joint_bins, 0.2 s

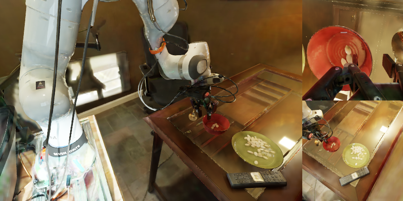R joints 4 25 -8 -123 -29 150 8, 576 -71 45, 5 -28 -96, -25 93 -28, 41. Camera 100 -485 577, 34 73 -59, 89 -45 -3

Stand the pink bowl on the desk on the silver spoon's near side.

128 127 128 128 128 128 128 116
